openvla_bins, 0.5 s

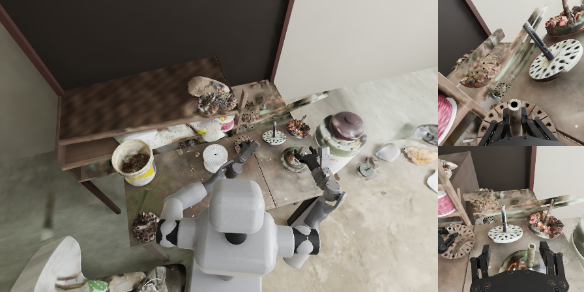R 412 20 1248, -21 -66 72, 98 -17 13, 72. L 176 -19 1450, 43 -57 70, 77 64 5, 15. Camera 1324, 1 -52 -85

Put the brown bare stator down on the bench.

128 128 128 128 128 128 255 128 132 135 129 127 127 0
